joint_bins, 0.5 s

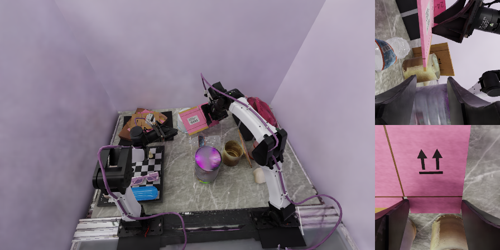R joints 27 131 137 -68 2 5, 462 -78 174, 44 18 -88, 36 -93 -1, 65. L joints 0 106 45 62 59 -74, 396 137 182, 51 -86 2, -25 -13 96, 40. Camera -82 72 826, 63 -1 -78, -5 -100 -3

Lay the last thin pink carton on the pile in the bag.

129 128 129 127 129 124 158 126 134 132 129 131 124 116
